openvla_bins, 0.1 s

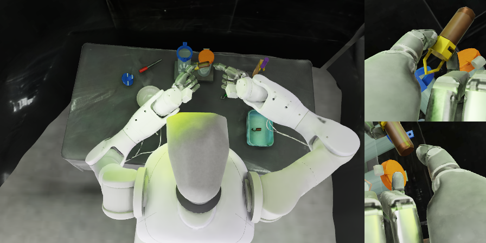R 142 -224 1154, -87 -40 29, -27 -10 -96, 34, tips -49 -73 199, -46 -115 199, -25 -78 96, -5 -81 91, 14 -87 81. L 61 -232 1177, 67 -73 -12, 28 10 95, 24, tips -45 78 195, -46 112 196, -26 76 99, -5 79 94, 13 84 83. Camera 1285, 1 -29 -96

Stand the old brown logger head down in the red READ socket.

123 126 130 128 127 130 98 128 128 128 128 128 128 128 128 128 128 128 128 128 128 128 128 128 128 128 128 128 0 128 128 128 128 128 128 128 128 128 128 128 128 128 128 128
